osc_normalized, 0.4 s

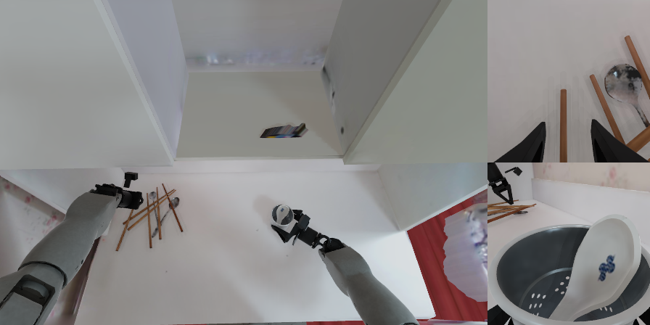R 478 -74 54, 57 82 -9, 82 -57 -1, 76. L 565 505 23, 34 -6 -94, -16 -99 1, 39. Base. Camera 163 60 943, 54 0 -84, 0 -100 0

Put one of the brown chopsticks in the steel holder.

[0.000, 0.000, 0.000, 0.000, 0.000, 0.000, -0.40, 0.003, -0.006, -0.024, -0.008, 0.005, -0.003, 0.80, 0.000, 0.000, 0.000]
